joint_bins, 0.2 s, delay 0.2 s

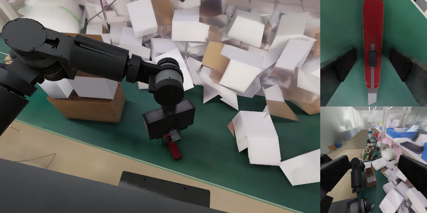R joints 36 77 159 65 3 39 -60, 454 62 581, 16 95 -27, 99 -17 0, 86. L joints -11 104 20 -74 -120 67 68, 363 16 16, -17 -11 -98, -55 83 0, 57. Torso joints 503. Base. Head 12 58. Camera 150 17 562, 54 10 -84, 20 -98 1

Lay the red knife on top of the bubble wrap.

128 128 128 128 128 128 128 254 128 128 128 128 128 128 128 150 128 128 128 128 128 128
